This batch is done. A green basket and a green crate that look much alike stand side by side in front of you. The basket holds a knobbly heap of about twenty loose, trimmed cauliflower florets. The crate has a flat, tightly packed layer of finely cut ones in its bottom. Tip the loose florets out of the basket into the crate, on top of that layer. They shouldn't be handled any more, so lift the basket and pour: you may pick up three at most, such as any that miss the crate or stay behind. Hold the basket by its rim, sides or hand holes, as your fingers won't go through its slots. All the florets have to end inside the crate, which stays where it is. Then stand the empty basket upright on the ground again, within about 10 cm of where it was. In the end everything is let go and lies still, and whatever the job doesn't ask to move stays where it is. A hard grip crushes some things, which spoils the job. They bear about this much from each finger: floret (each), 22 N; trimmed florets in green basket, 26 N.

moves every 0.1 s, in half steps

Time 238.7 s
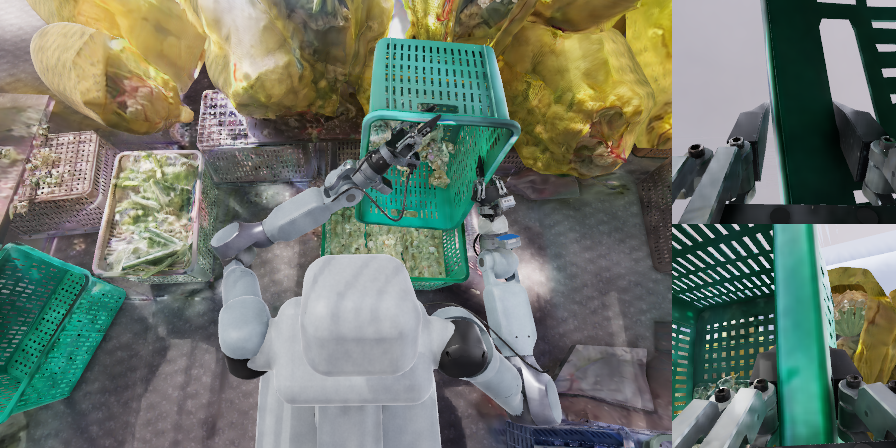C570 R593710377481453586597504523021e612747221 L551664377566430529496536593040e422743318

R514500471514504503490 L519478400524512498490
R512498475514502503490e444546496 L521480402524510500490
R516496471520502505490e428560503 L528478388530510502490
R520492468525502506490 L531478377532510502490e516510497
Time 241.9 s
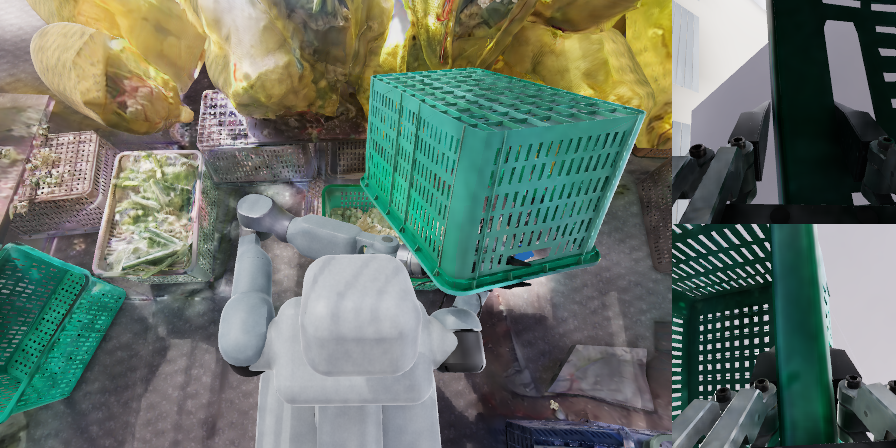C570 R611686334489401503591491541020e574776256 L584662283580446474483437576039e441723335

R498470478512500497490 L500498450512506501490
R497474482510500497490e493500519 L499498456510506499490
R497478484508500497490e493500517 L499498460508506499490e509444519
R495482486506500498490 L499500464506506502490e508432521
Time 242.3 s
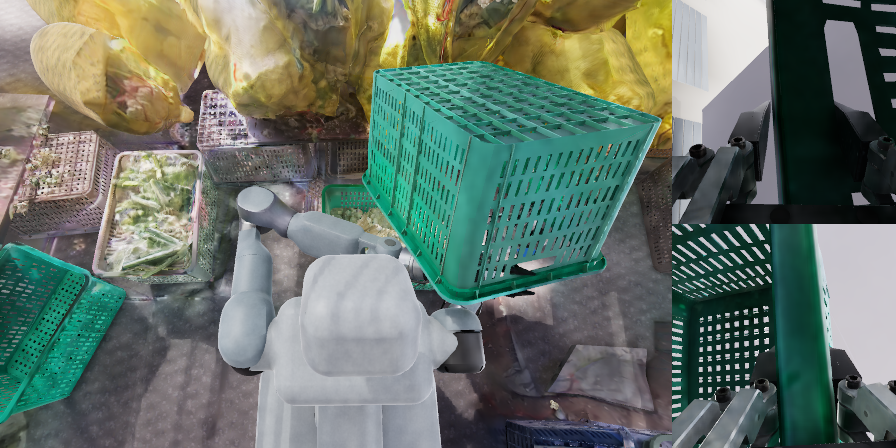C570 R612682331489401497591489540020e573776259 L584661279580447471482434573039e442717337

R495484488 L499504464508506501490
R495484488504500498490 L499502466506504500490
R495484490506500498490 L499502466506504500490e511460509
R495484490506500498490 L500502468506506502490e509448511
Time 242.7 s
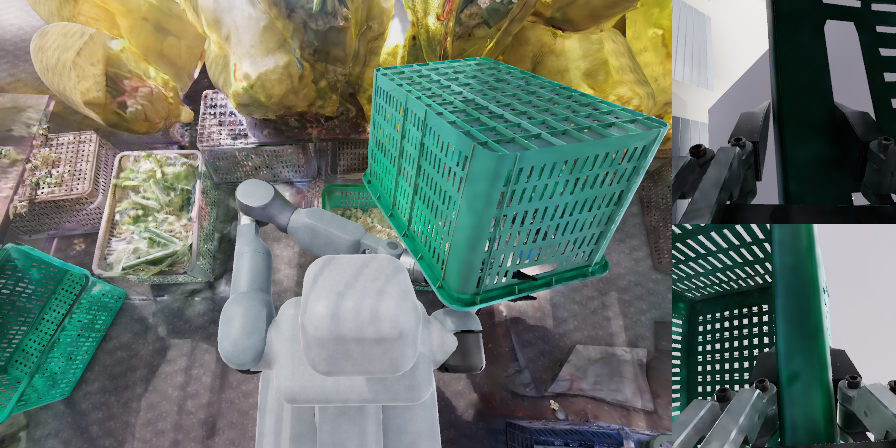C570 R612680329489401495591488540020e573776260 L584661277580448469482431570039e443710339

R495488492 L500504470506506502490
R494492494 L498504474
R494494496 L498504478e506488502
R494494496 L498504478e506488502
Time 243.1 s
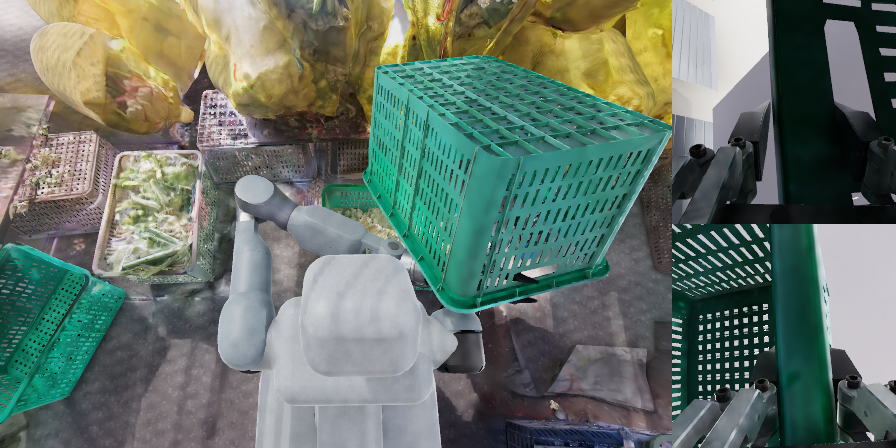C570 R612679328489401494591487540020e573776260 L584661276580449468483430570039e443706340

R494494498 L498504478
R494494498 L499504480
R496496498 L499504482
R496496498 L499504482
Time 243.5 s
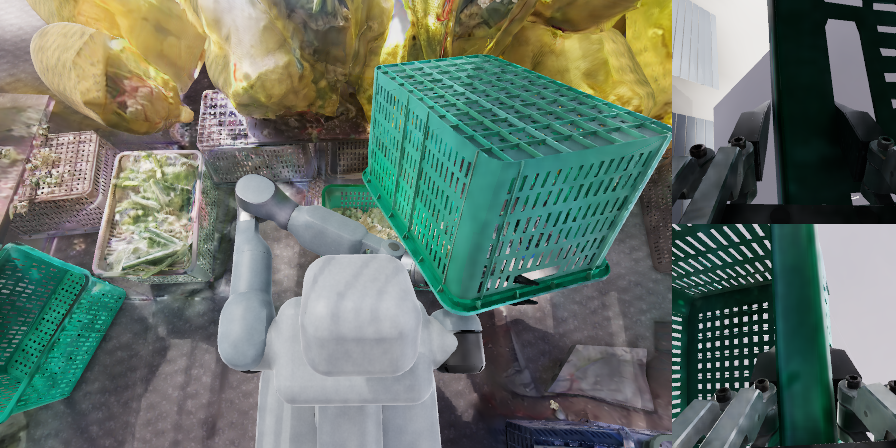C570 R612679328488401494591487540020e573776260 L584661275579449468483430570039e443705340

R496496500 L497502486
R496498500 L497502488
R496498500 L497502488
R499496508498502496490 L494494500498504500490
R499496516494506496490 L491488513494508500490
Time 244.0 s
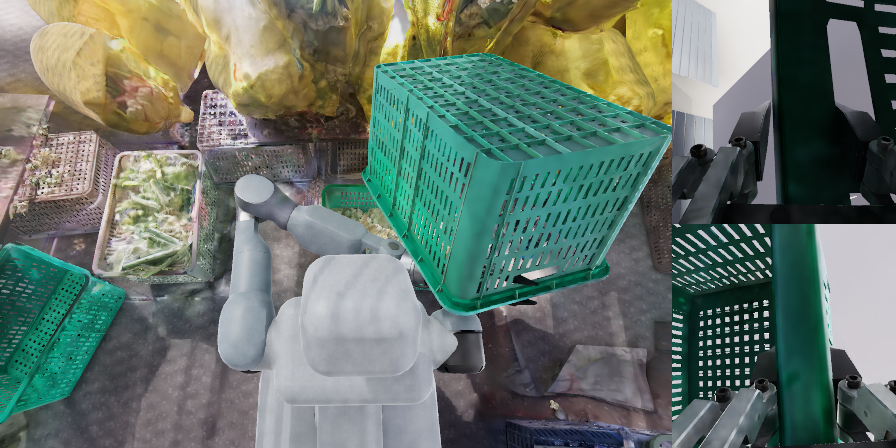C570 R611678329487401495591486539020e574776260 L584660275579448467485431571039e443705340

R504494526488510499490 L487474535490510499490
R508496533484512499490 L484464549486512499490e472480500
R508496523488508499490 L487470541490508499490e480480499
R508494521488508499490e496502498 L487470541492508499490
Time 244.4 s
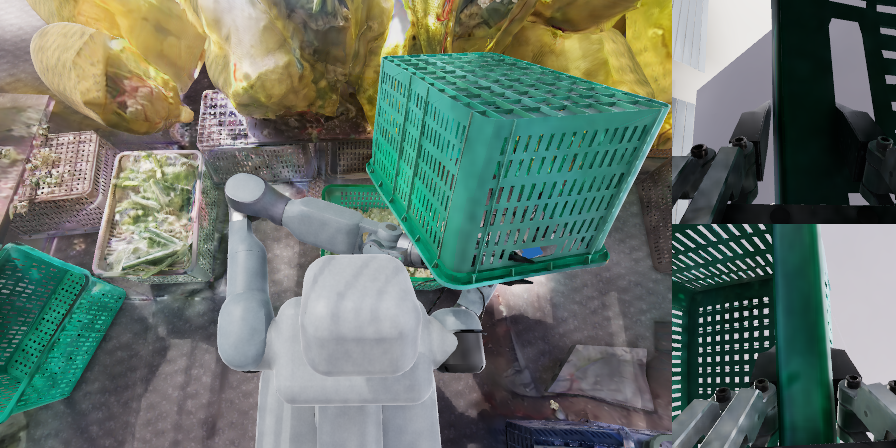C570 R612677335486401505594488533020e576776258 L581655284577445467491439579038e438703340

R508494527484512501490e490502497 L484466551488512499490
R508496529484512501490 L484464559488512499490
R505496518490508501490 L489474539492508499490e492526495
R503494518490508501490 L487472541492506499490e493538492
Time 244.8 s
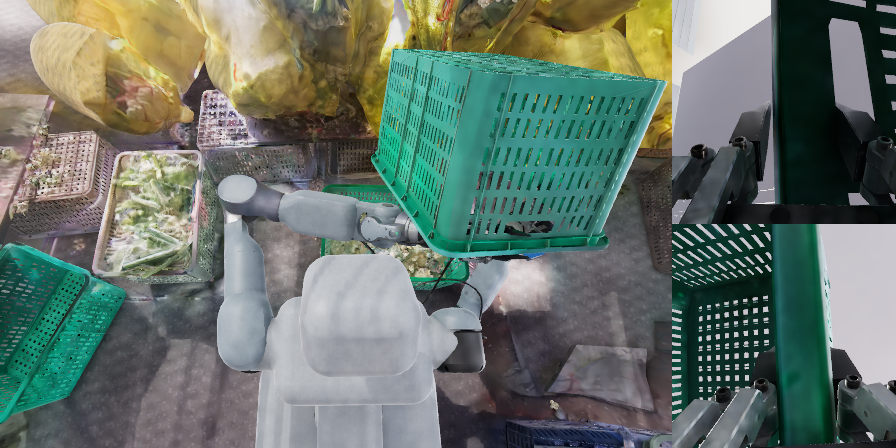C570 R613677340487402516596492527020e574776257 L579650294574442466497446584038e434704339

R502494524486512501490 L482466555486510499490
R502494526484512501490e484504495 L481462564486512499490
R503496516490508501490e480504503 L487472543492508499490e500530494
R501494512492508503490 L485474541494508498490e501544492
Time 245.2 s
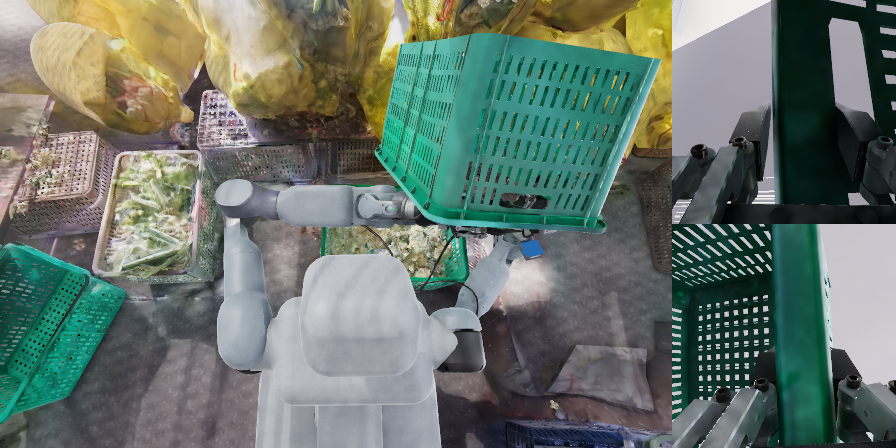C570 R613676345490404526598495520020e572776255 L576644305572440465504454589038e433709338

R497496520486512501490 L478470556486512499490
R494498523484514503490 L477466566484512499490
R497498512490508503490 L483476543492508499490e504526494
R491496513490508503490 L481478544492506501490e506532494
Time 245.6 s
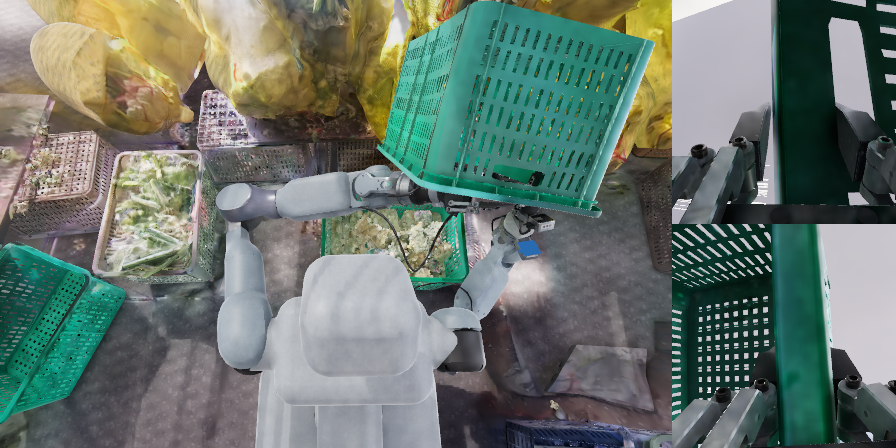C570 R612675349494407536599498512020e570777252 L572640315570437466512463592038e432713337

R487498519486512503490 L476474558486510501490
R484498521484510503490 L473470566486512501490
R489498513490506503490e508496471 L481478546492506501490
R477498514490504503490e510496467 L475476542492504503490
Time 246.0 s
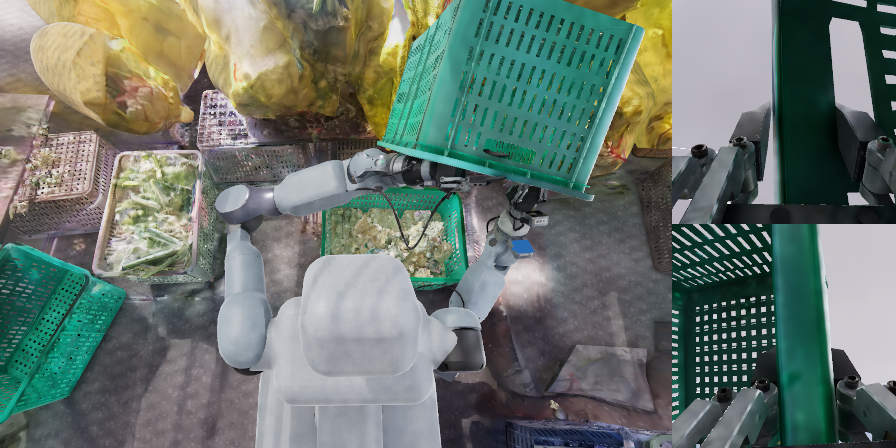C570 R610675354499411545600501505019e568777248 L568636326568435467520473594038e432715336

R465496519486506503490 L466470553488506505490
R457496521486506505490 L462466559488506505490
R471496512490504505490e516494467 L473474540494502502490
R461494513490500505490e531490458 L469474538492498503490
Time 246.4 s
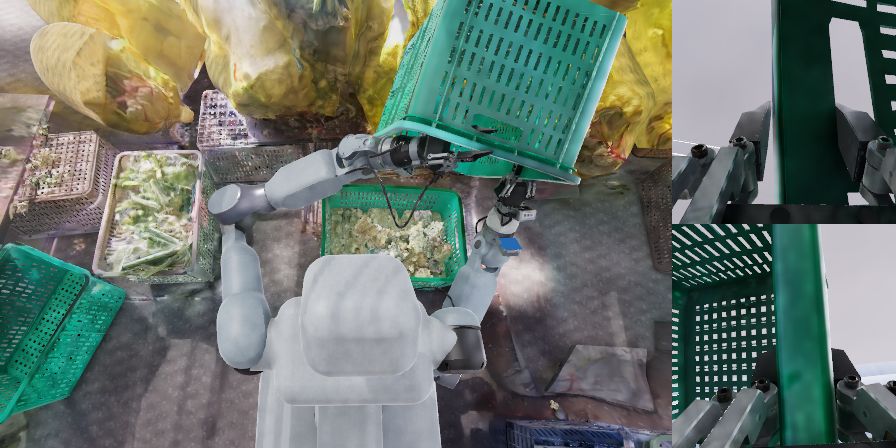C570 R604675358504415553600505500019e567776243 L562632336570435471524483596038e427714335

R443496520488498507490 L457470545488498507490
R432494523487496509490 L448466550488498507490
R453490512492498507490e524492476 L462472529494498504490
R451492512494494504490e544488475 L464476525494496504490
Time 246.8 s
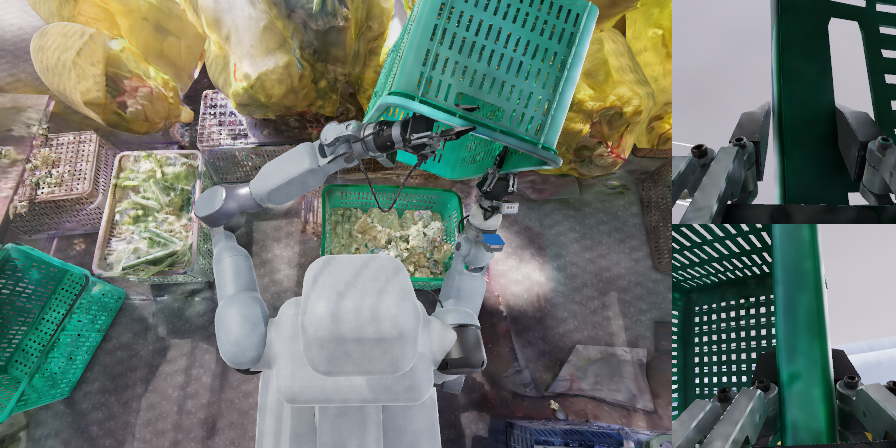C570 R593674363508421560599511501019e568776239 L554628345573436477524492597038e420712334

R437498521490492505490 L456476533490494507490
R428500525488492507490 L449474542490492507490
R449496512494494506490e530494496 L462478523496496504490
R447496514494492506490e550490498 L462480523494494504490
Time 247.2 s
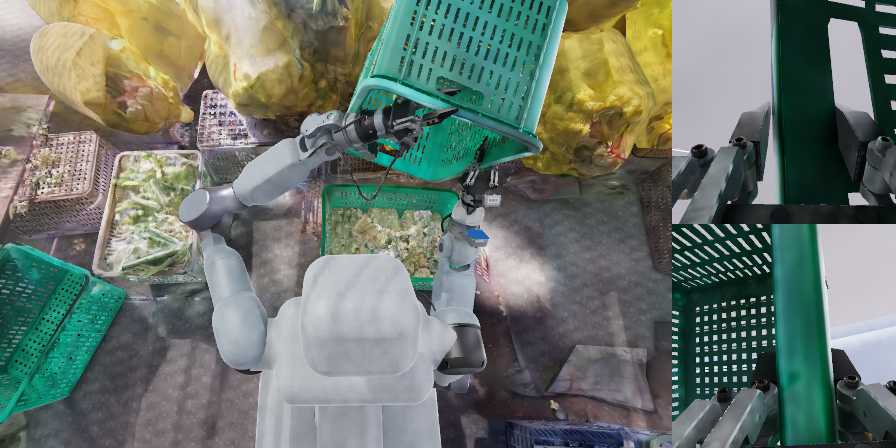C570 R583675368510426566599516503019e571775238 L546625352577439484520500598038e412710331

R435500521492490507490 L454480531492492507490
R426502526490488507490 L449480536492490507490
R449496514494492504490e533494516 L463480521496492504490
R447498514494490504490e549492518 L463482521494492504490
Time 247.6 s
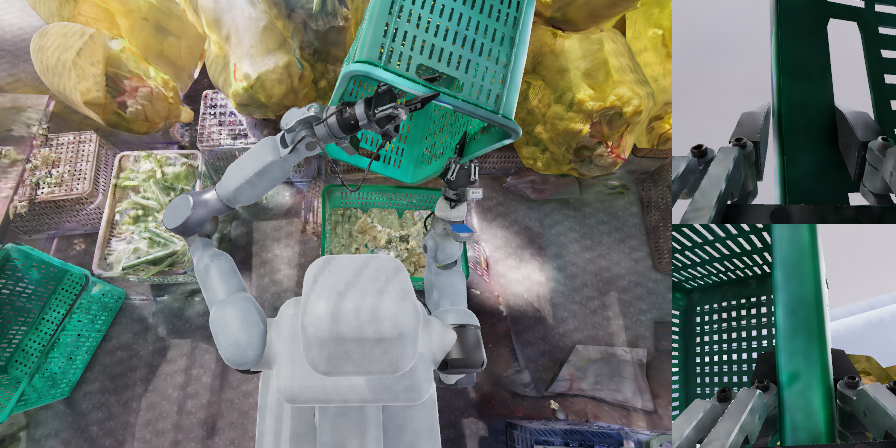C570 R571677372509431572598521507019e575775241 L539624358581442492515508599038e404708327

R435500521492488507490 L454482527492490505490
R424502526492486507490 L446484534492488505490
R447498514496490504490e524496530 L463484519496492504490
R447500514494490504490e536494531 L463484521494492504490
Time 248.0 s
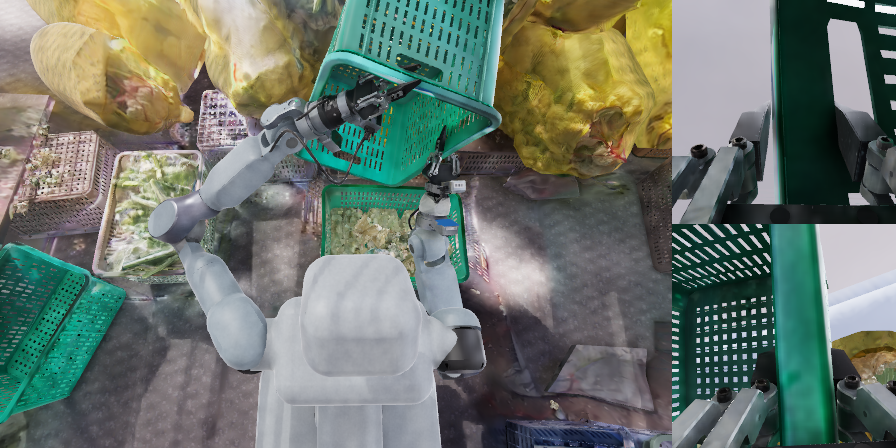C570 R560678377508436576596526512019e578775246 L531623365584445501508514599038e397706322

R433502521492488505490 L452484530492488505490
R424502524490486507490 L444484534492486505490
R447500514494490504490e513498535 L461486521494490502490
R447502514494488504490e523494536 L462488523494490502490
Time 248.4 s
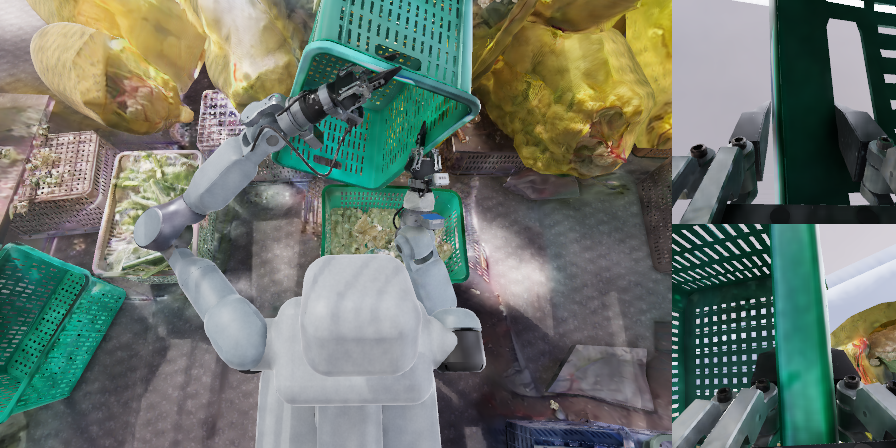C570 R549679382505441581594531517019e578775253 L522623371585449511500521598038e391704317

R433504519492486505490 L452488530492488505490
R424506524488484505490 L442490534490486505490
R445502514492488505490e507496538 L459488521494490502490e483500481
R447502512494488502490e517492541 L459490521494490502490e483504481
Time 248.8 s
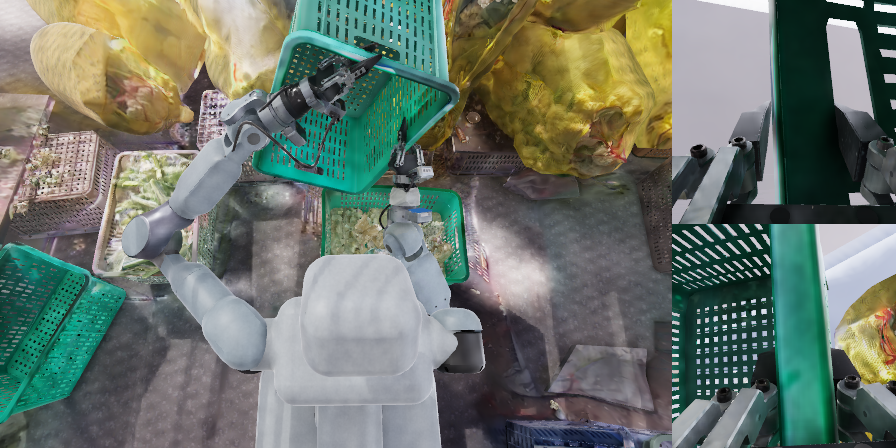C570 R538681385500447585591535522019e578775260 L514623377586453521492527596039e386703313

R433506519490484503490 L446494530490488501490
R421510522488482503490 L437498537488484501490
R445506512492488503490e503494538 L456494523492490501490
R447506510492488503490e513490541 L455496521492490501490
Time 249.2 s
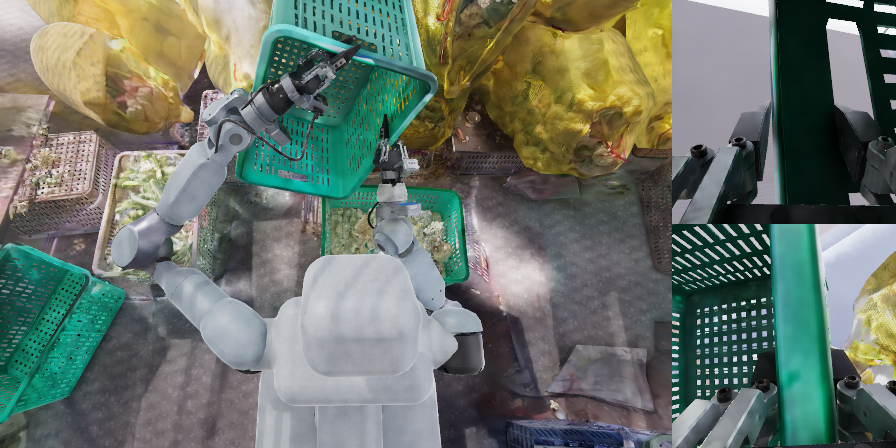C570 R526683389493454588588539527019e577774268 L503624384584457532482535592039e381703307

R433510515488484501490 L442498530488486499490
R423512518488482501490 L432500535488484499490
R447506510492488501490 L453498521492490499490
R450508508492488499490e511488539 L453500521492490499490
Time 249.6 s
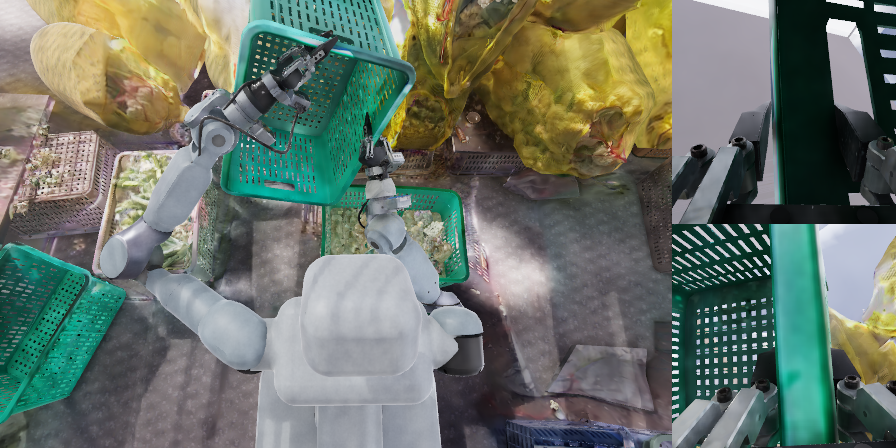C570 R515685393486461591585542531019e575774275 L493626390581460543474542587039e377702301

R440512508488486499490e514484547 L442504526490488497490
R431514511488484497490 L432508529488488497490
R450508508492488499490 L451502520492492499490
R454510505492490499490 L451504518494492496490e491510481
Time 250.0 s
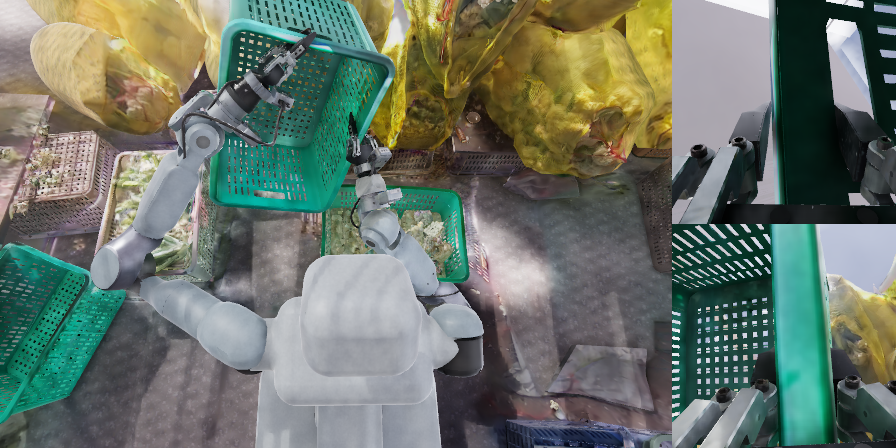C570 R505688395478469592584543534020e575771282 L482629395577463552469549581039e373702295

R446514506490490497490e503484542 L439510523492490495490e488512475
R438520507488488495490e506480550 L432516527488490495490
R456510501492490495490 L451506518492492495490
R458512501492492497490 L451510518492494495490
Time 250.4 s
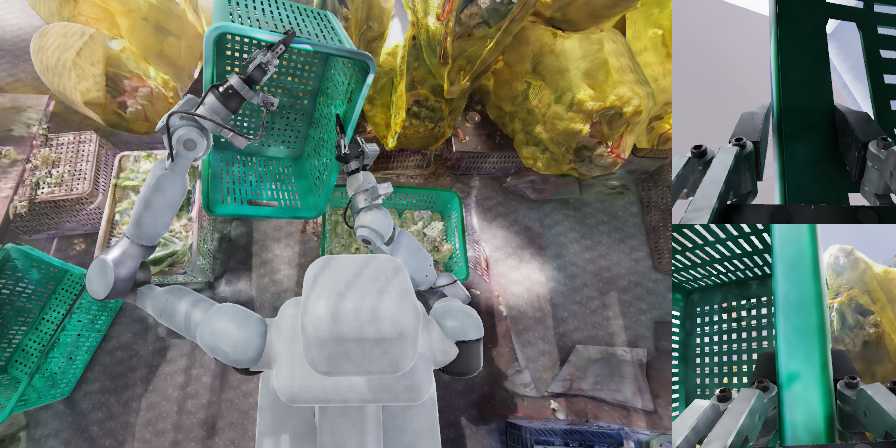C570 R496692396472477593583543536019e575769289 L472633400573465559466556576039e371703290

R450516500490492497490e495486534 L439516519491494493490
R444520500488490495490e499480542 L432522523489492493490
R460512499494492494490 L451512516494494494490
R462514497494494494490 L451514512493496492490
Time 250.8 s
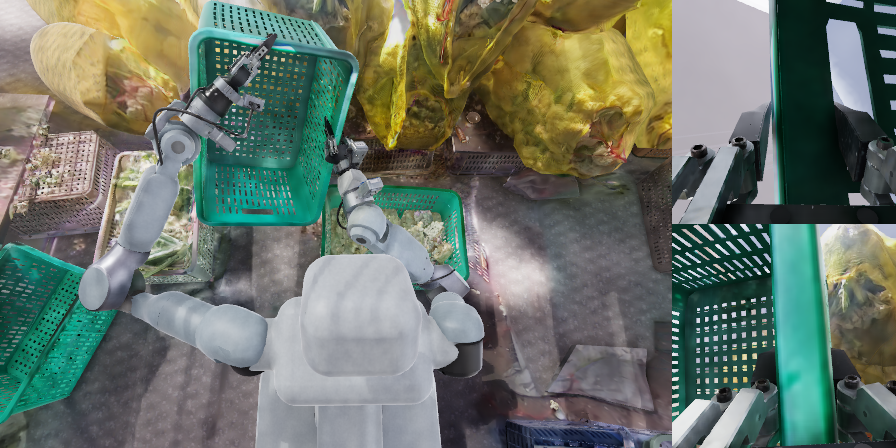C570 R488695397468484593583542536019e574766295 L462638403569466564466562570038e369703284

R456520495489494493490 L439524517491496491490
R450526496487494493490e495480538 L433532519489494491490
R464516495494494494490e511476539 L453518514493496492490
R466518495493494492490 L455522511493496492490
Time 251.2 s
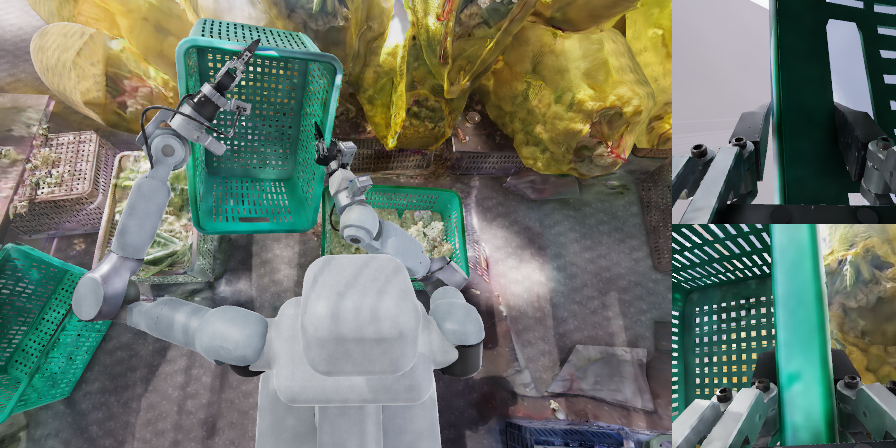C570 R482700397465492593585540535019e573764300 L452645406566467567468569565038e367703278

R461526491491494493490 L445534512491496491490
R455532489489494493490e494482531 L437542515489496489490
R467520492492496495490e509474535 L455528511493496492490
R469520490493496492490 L456528507493496492490
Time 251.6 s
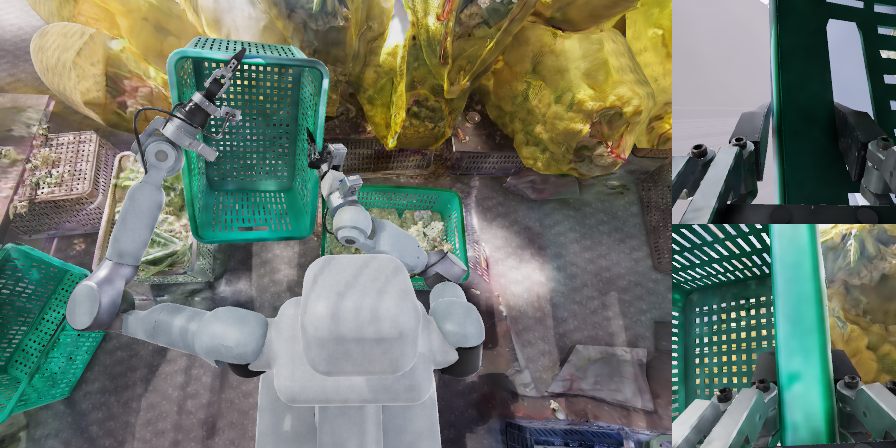C570 R476705396464500593586538534019e572761305 L443653408563468571471574560038e365702272

R467528488491496491490 L450540508491496491490e496504474
R463538487489494491490 L445554512489496489490e496504472
R473524490494496494490e510476527 L458532507493496492490
R473524488494496496490e514472533 L460534505493496492490
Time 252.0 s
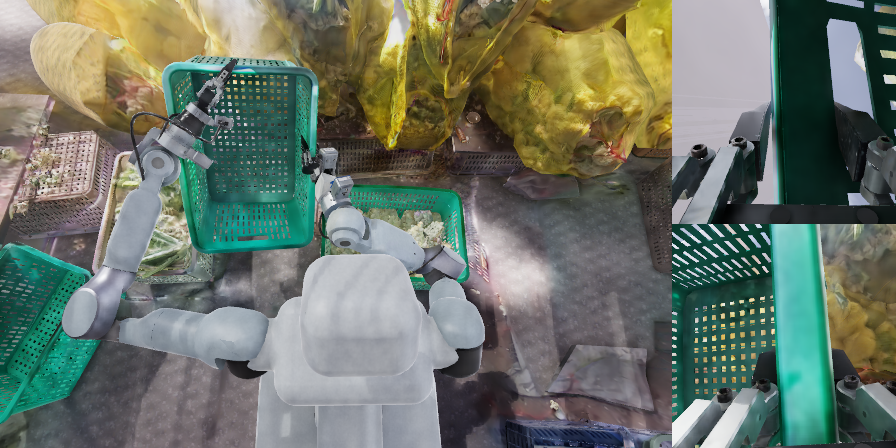C570 R471712394463508592588535532019e571759308 L435662409560469574474580555038e364702268

R471530488493494492490 L454542505493496490490
R467542486489494491490 L450558508491496491490
R475526488492496495490 L462538507493496492490
R475526488492494497490e503484518 L464538505494496494490
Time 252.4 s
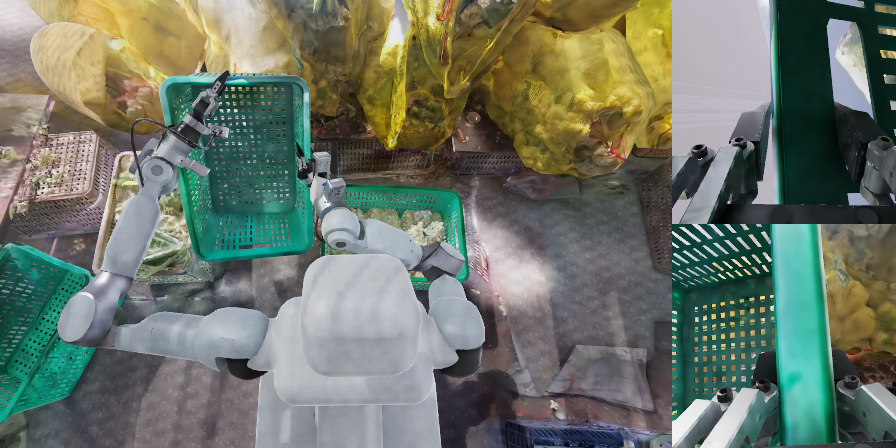C570 R468719393462515591589532532019e571758310 L429671409558470576478584550038e364701264

R473534486492494495490e505482520 L458548503493496492490
R469544486491494493490 L454562503491496491490
R477530488494496496490 L466542504494496494490
R479530486492496497490 L468542504492496495490
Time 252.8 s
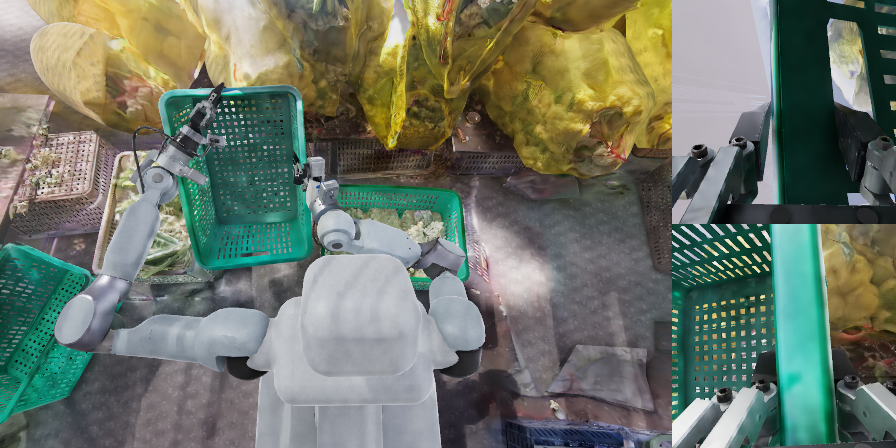C570 R464727391461523589590529532019e571756312 L423682410555471579481587545038e363700261

R477538484492496495490e495492510 L464554503491496493490
R473548482490496495490e497490512 L458568503489496493490
R479530488494496496490 L468544502494496494490
R483530483494498496490 L472544500494498494490
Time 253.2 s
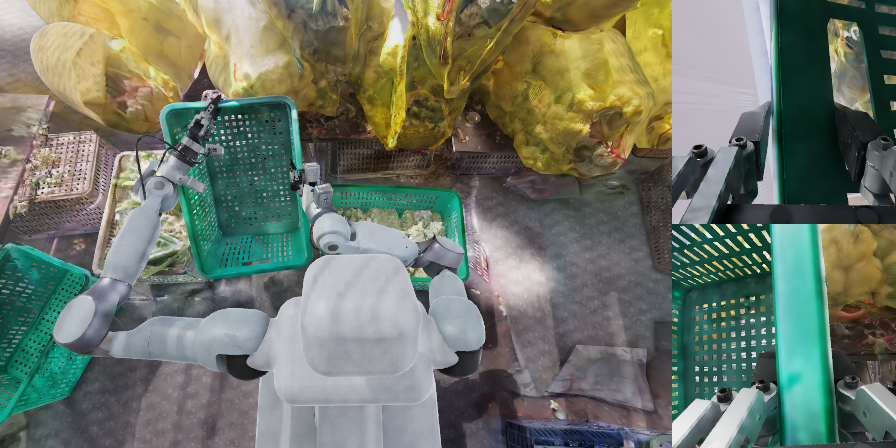C570 R461735389461529587591527531019e571755313 L418694409553473581485591540038e363700260

R482538479492498495490 L472556498491498493490
R480548475489498493490 L468572500489498493490
R485532483494498496490 L476548500494498494490
R489534481492498497490e496498502 L480550499492498495490
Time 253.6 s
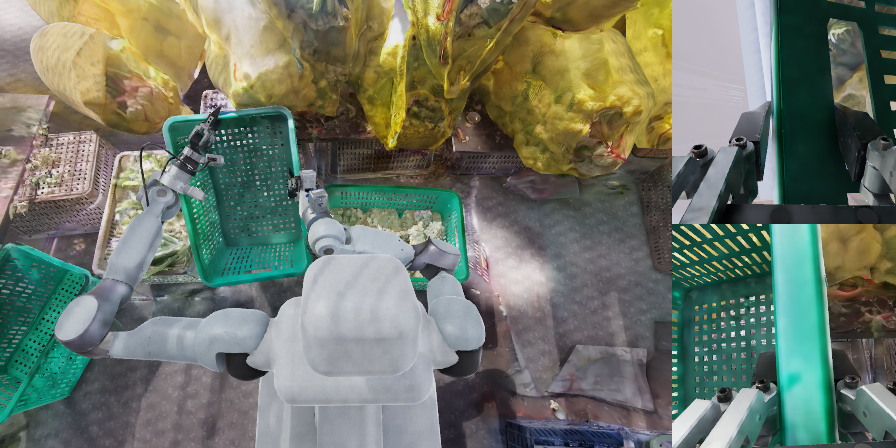C570 R460743385463536586592525530019e568756312 L415705408552476582489593535038e363700260

R488542475490500495490e492500501 L480562499490500495490
R488548473490500495490 L478572498489500493490
R488532479494500496490 L482550499494500494490
R490534479492500497490 L486552501492500497490e502520500
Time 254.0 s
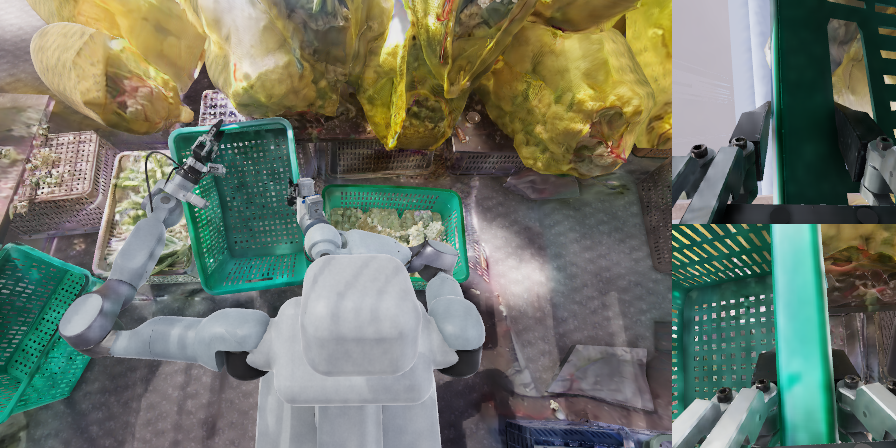C570 R459752381466543584594522527019e567757311 L413717407552478583494596529038e363703261

R492540477490500497490 L486560501490500495490
R492550473488500497490 L486574499488500495490
R490532479492500499490 L486552501492500497490
R491532483490500499490 L486552505490498499490
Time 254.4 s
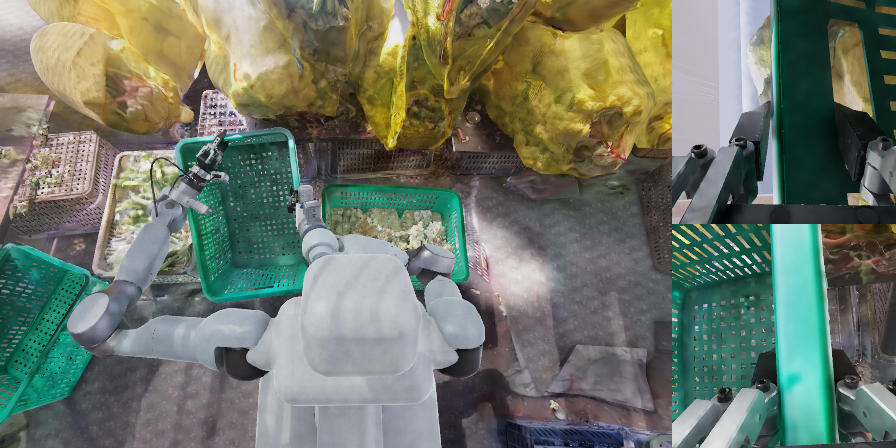C570 R459761378469549581595521524019e566759308 L413729407553482583497597522038e364707261

R491540483486500499490 L489562509486496497490
R493550482484500499490 L489576509484496497490
R495532488490500501490 L488554507490498499490
R494528496488500501490 L487552515488494499490
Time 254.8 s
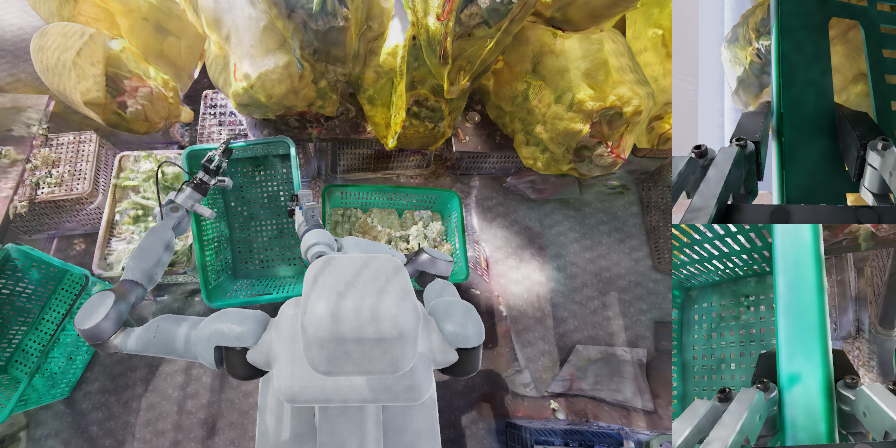C570 R459770376470557577595522521019e565761307 L413741408552489585499599514038e365710263

R492534503482498501490e499492512 L486562525482492499490
R494540506482498499490e501488516 L486572527480490499490
R497522508490500501490 L488546521488492499490
R495518514488500501490 L486542527488492499490
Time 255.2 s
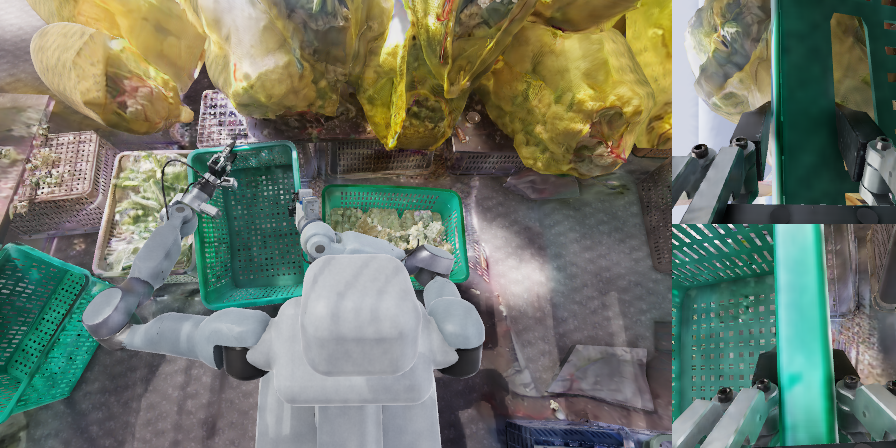C570 R459778376470566569595523519019e565759309 L412753412548498588500600502038e367715265

R491522521484500501490 L483556535484490499490
R492524525482500499490e495470536 L481560542482488499490e515538517
R493516519488500501490e503464542 L484542529486490499490e511528511
R495516512490502499490 L488542523488494499490
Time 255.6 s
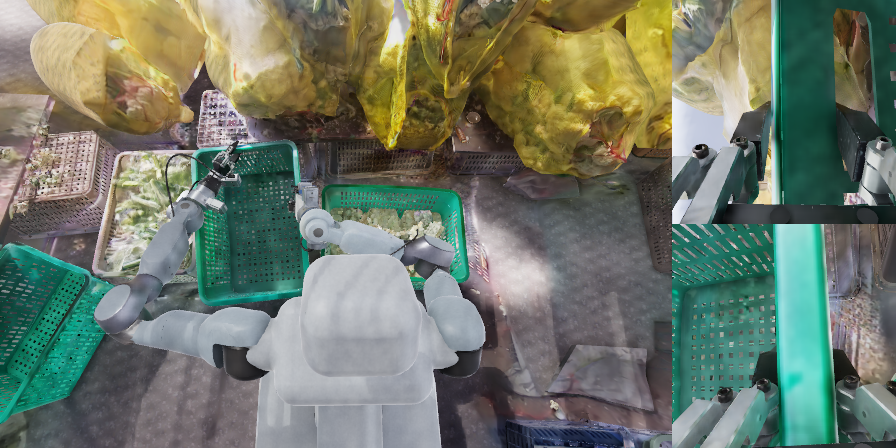C570 R459783380471572563596524517019e565756313 L411762418543506590501600493037e369720268

R496528502484506499490 L492564523482496501490
R496534504482506499490 L492572525480496501490
R494520504488504501490e500474528 L491548517486496501490
R496524498490506501490e506470532 L493552511488498501490
